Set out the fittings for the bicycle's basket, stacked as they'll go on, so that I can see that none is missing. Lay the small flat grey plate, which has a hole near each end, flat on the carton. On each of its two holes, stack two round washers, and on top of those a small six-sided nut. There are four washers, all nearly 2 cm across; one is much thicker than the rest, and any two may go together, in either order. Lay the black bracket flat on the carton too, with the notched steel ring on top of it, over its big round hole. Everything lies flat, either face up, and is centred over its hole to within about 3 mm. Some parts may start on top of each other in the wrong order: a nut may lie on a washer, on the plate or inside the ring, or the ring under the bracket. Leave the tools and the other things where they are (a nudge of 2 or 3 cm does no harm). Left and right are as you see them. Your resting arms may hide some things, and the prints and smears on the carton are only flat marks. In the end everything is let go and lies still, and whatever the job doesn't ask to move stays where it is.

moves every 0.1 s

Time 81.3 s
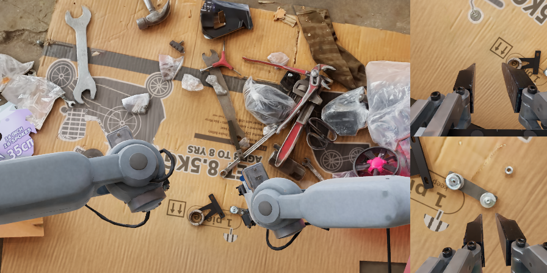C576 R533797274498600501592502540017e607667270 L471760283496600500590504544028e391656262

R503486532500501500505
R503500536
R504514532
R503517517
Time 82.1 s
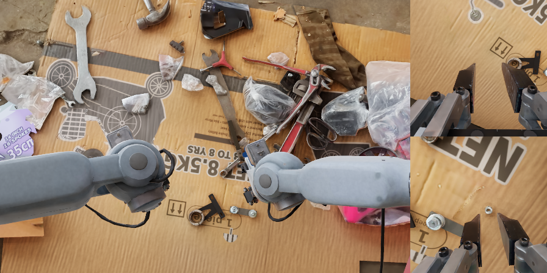C576 R534801287498600501592502538019e604666274 L471760283496600500590504544028e391656262

hold
hold
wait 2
R499503501
R499506501500499501500
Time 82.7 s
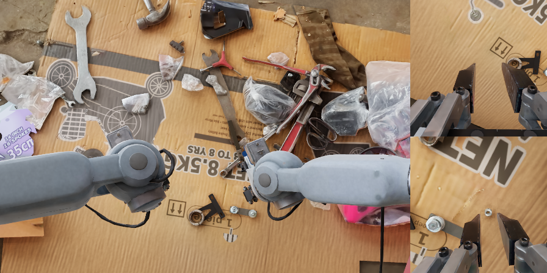C576 R534801288497600501592502539019e604666274 L471760283496600500590504544028e391656262

R500508500
R502507498
R501506498e494499505
R500506498e493498506
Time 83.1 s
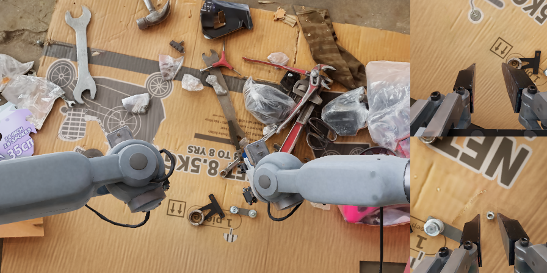C576 R534804287497600501592503539019e602666275 L471760283496600500590504544028e391656262

R502504501
R502503501
hold
hold
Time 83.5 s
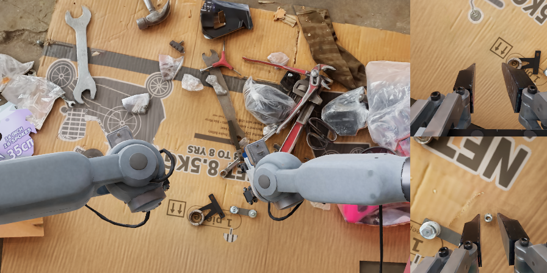C576 R534805287497600501592502539019e601666276 L471760283496600500590504544028e391656262

hold
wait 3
R500500500500500500480
R500500500500500500480
R500500500500500500489
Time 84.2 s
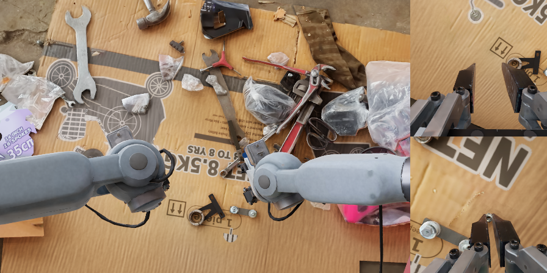C576 R534805287497600501592502539007e601666276 L471760283496600500590504544028e391656262

R500500499500500500493
R500500500500500500493
R500500500500500499493
hold
hold
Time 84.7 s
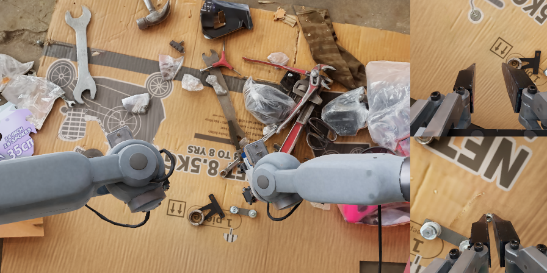C576 R534805288497600501592502539007e601666276 L471760283496600500590504544028e391656262

R500492497
R500483494
R498479480
R496480466
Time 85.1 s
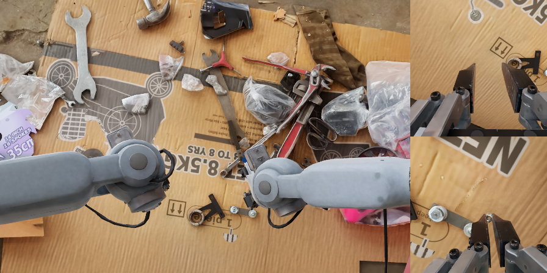C576 R534799283498600502592501539007e604665275 L471760283496600500590504544028e391656262

R495492465
R497504474
R501506491
R501502497
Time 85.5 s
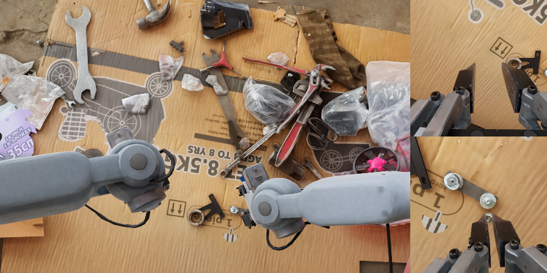C576 R533799274498600501592502539007e605666273 L471760283496600500590504544028e391656262

hold
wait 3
R498502503501499500508
R497504505
R498505505
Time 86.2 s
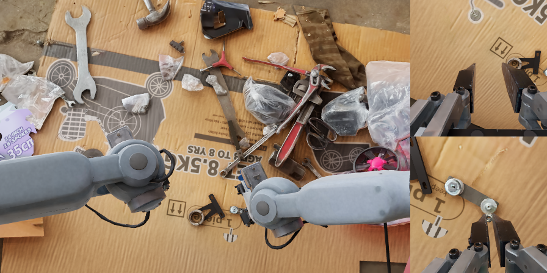C576 R532800275498600502592501540008e604666273 L471760283496600500590504544028e391656262

R499506505
R498506505
R498505504
R499503502
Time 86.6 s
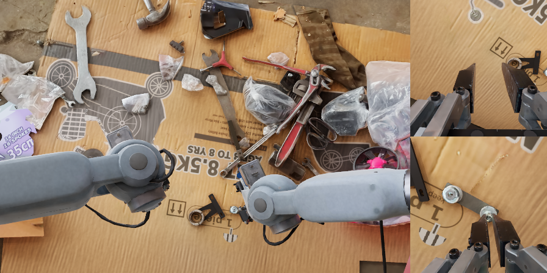C576 R531802277498600502592501540008e603667274 L471760283496600500590504544028e391656262

R499503501
R499503501
R499502501
hold
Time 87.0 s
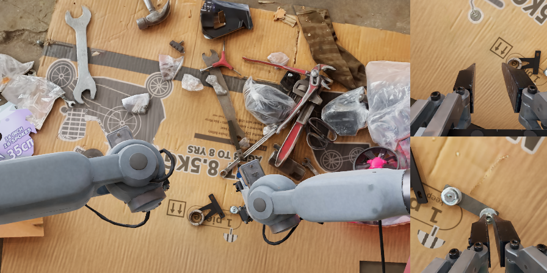C576 R531803277498600502592501540008e602668274 L471760283496600500590504544028e391656262

hold
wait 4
R500500500500501500532
R500500500500500500532
R501500500500500500524
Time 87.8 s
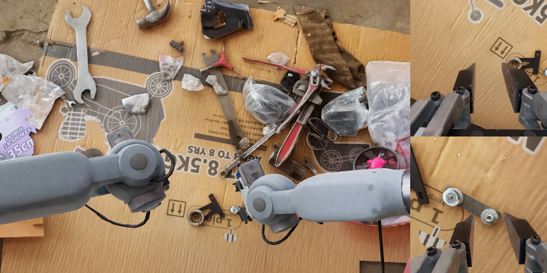C576 R531803277498600502592501540035e602668274 L471760283496600500590504544028e391656262

R501500500500500500507
hold
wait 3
R501497500
R501495500
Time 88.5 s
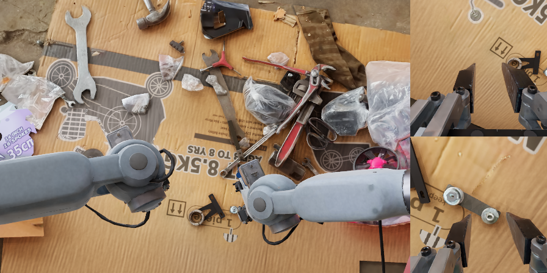C576 R531802277497600502592502540039e603667274 L471760283496600500590504544028e391656262

R502489500
R502485500
R507471501
R511459501
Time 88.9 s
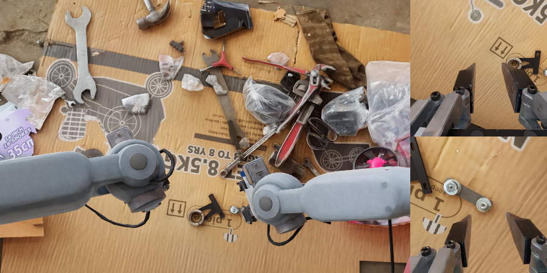C576 R534794276498600502592501540039e608662273 L471760283496600500590504544028e391656262

R519450501
R523447500e541469487
R530449499e544466481
R532452499
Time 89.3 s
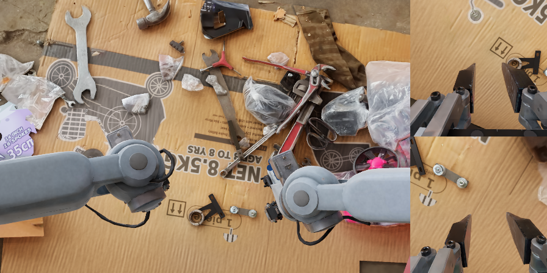C576 R546774276498600502592501540039e623650268 L471760283496600500590504544028e391656262

R533461500
R532469499
R523481499
R515490500
